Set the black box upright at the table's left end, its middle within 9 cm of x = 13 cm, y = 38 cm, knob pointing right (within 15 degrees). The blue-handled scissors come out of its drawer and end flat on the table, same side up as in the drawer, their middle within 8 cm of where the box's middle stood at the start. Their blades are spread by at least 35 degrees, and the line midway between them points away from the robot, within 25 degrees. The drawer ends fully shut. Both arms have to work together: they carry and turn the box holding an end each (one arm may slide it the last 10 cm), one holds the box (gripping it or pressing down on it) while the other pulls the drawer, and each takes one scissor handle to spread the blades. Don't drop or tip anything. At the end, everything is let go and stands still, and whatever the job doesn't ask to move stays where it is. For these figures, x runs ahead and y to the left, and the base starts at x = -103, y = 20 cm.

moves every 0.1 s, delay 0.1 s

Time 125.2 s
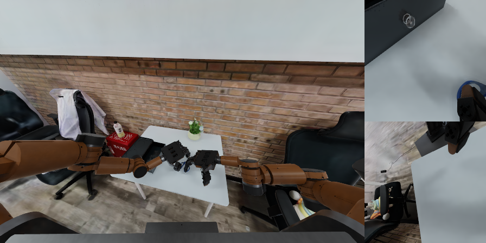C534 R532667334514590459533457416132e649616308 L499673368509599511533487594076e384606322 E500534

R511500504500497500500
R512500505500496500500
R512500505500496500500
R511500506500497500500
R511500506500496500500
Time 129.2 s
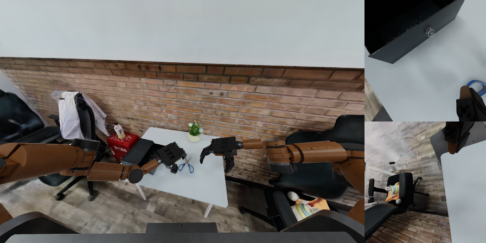C535 R557651342519590461543457421132e674591318 L489678365502599510525490596076e374617319 E500534

L493500496499498501500
L490500494500497502500
L488501492499497501500
L488501492499496501500
L488500493499496502500
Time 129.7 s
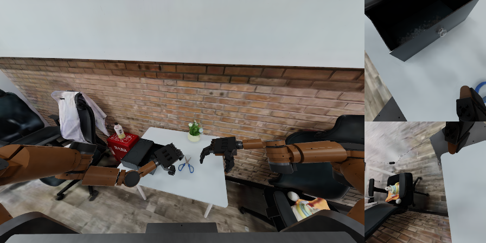C535 R557651342519590461543457421132e674591318 L483678362498600509519491598076e370620316 E500534

L489501492498497502500
L488501493499496502500
L489500493499496502500
L489500493499497502500
L488500493499497502500
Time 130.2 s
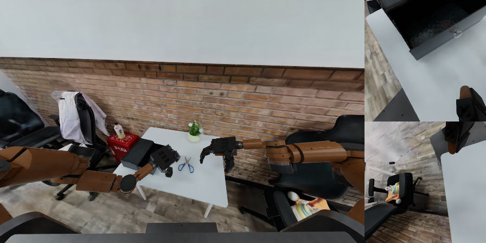C535 R557651342519590461543457421132e674591318 L477678358494600508513493599076e367623313 E500534

L487501493499497502500
L488501493499497501500
L488501493499496502500e494506490
L487501494499496502500e495506490
L488500493499497501500
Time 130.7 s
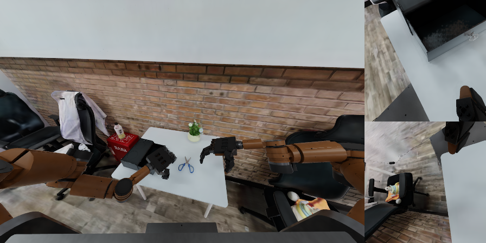C535 R557651342519590461543457421132e674591318 L470678355490599505507495600076e364624310 E500534

L491500495
L491501498499499501500
L487501501
L486500501500498501500
L486501501
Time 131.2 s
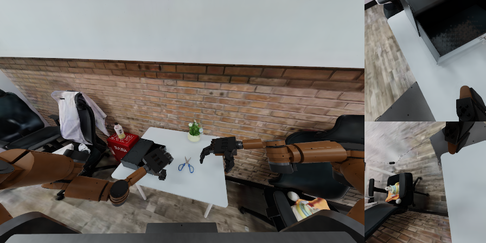C535 R557651342519590461543457421132e674591318 L464678354487599505504496600076e360624309 E500534

L487501500
L489500501499499501500
L489501502
L488501503
L486501504
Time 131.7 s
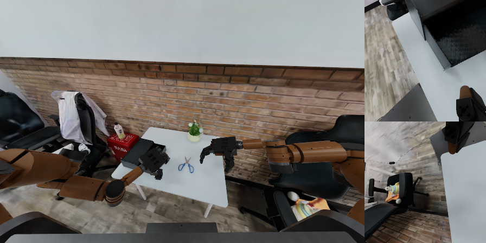C535 R557651342519590461543457421132e674591318 L457679355487599503502497600076e355623309 E500534

L486500504
L486500504
L490501503e490499497
L490501503e490499497
L487501504
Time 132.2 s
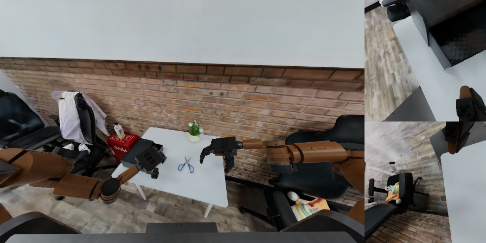C535 R557651342519590461543457421132e674591318 L451679357487599503503497600076e349621309 E500534

L486500504
L486500504
L487501504
L491501503
L490500503
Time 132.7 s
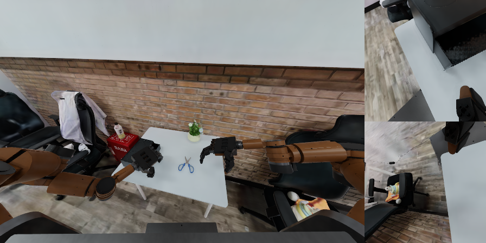C535 R557651342519590461543457421132e674591318 L445680359486599503502497600076e343617310 E500534

L487500504
L486501505
L486501505
L486500504
L490500503
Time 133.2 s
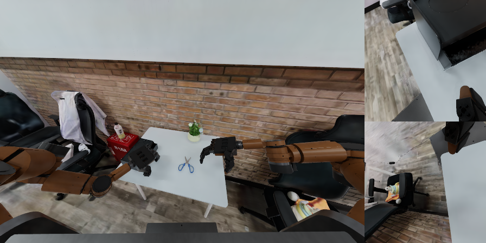C535 R557651342519590461543457421132e674591318 L438680361487599503502497600076e338614310 E500534

L491501503
L488501504
L486500504
L486500504
L489500504
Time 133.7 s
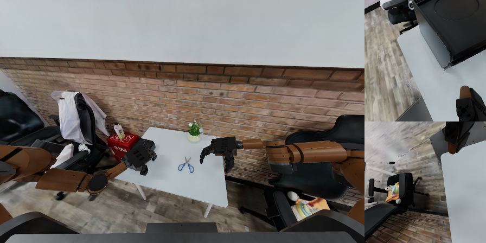C535 R557651342519590461543457421132e674591318 L433680362487599503502497600076e334610310 E500534

L488500504
L487500504
L488500504
L488500504
L487500504
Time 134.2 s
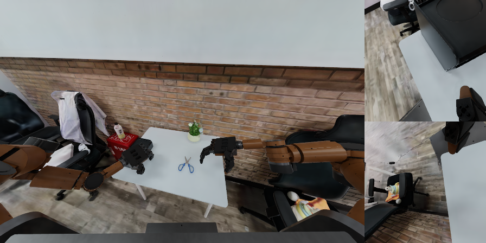C535 R557651342519590461543457421132e674591318 L426680364487599503502497600076e330606311 E500534

L494499502
L501497500
L509490497
L515485495
L517477495
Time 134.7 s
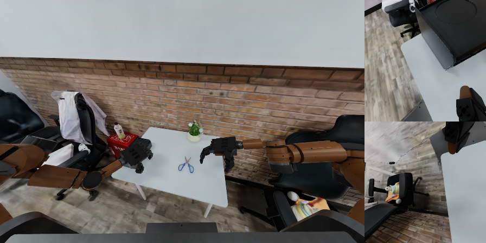C535 R557651342519590461543457421132e674591318 L427677364486599504502497600076e329605312 E500534

L517470495e507494511
L510482497e505494509
L504495499
hold
hold
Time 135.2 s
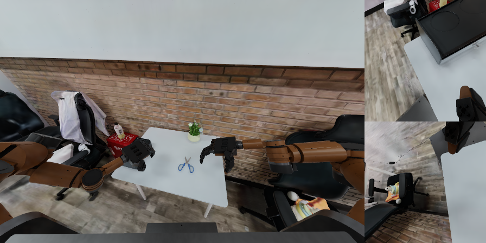C535 R557651342519590461543457421132e674591318 L431669363486599504502497600076e332603315 E500534

hold
L506486495500500500514
L511473490500500500514
L514467489500500499529
L514465490500500499524
L512466492500500499535e529448548
L511464495501501500526
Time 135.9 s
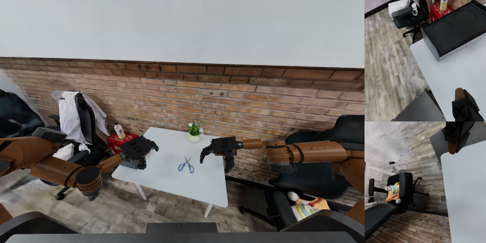C535 R556651342519590461543457421132e674590318 L437654357487599502501498600132e338594323 E500534

L507467499502502501519
L504471501502502501510
L502483502
L501495500
hold
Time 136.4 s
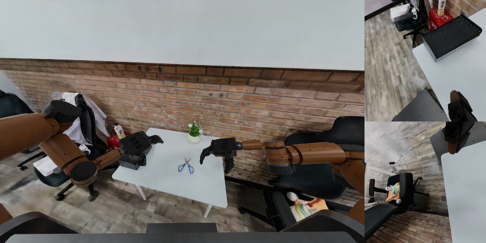C534 R558649342519590461542457420131e675589317 L441642358487599504503497600151e353570339 E500534

R500503501
R500503501
hold
hold
hold
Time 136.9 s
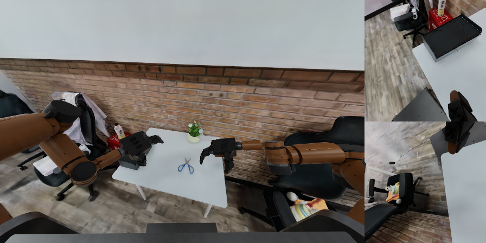C534 R558650342519590461542457420131e675589317 L441642358487599504503497600151e353570339 E500534

hold
hold
hold
hold
hold
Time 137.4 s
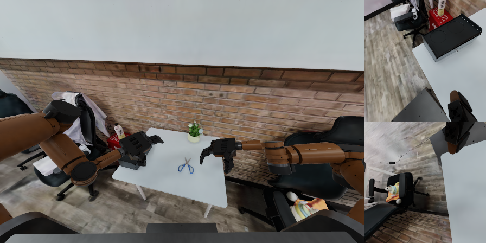C534 R558650342519590461542457420131e675589317 L441642358487599504503497600151e353570339 E500534

hold
hold
hold
hold
hold
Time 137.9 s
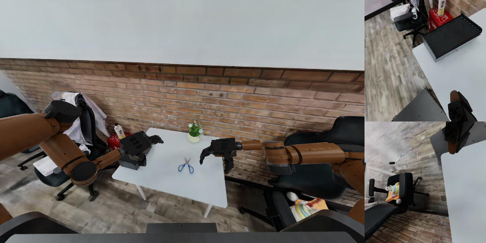C534 R558650342519590461542457420131e675589317 L441642358487599504503497600151e353570339 E500534

done
